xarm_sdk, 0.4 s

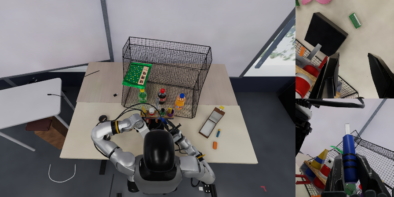R 242 -49 208, 60 66 44, 38 -73 57, 16. L 225 64 137, 12 -21 -97, -50 83 -25, 38. Camera -150 38 1027, 55 1 -83, 0 -100 -1
right.set_servo_cartesian([241.7, -49.4, 208.4, 52.3, -43.7, 165.8])
right.set_gripper_position(170)
left.set_servo_cartesian([224.6, 64.4, 136.8, -165.7, -0.3, -149.0])
left.set_gripper_position(390)

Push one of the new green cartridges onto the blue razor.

right.set_servo_cartesian([241.6, -49.3, 208.5, 52.4, -43.7, 165.7])
right.set_gripper_position(0)
left.set_servo_cartesian([218.1, 47.6, 81.9, -175.0, 1.3, -184.0])
left.set_gripper_position(397)
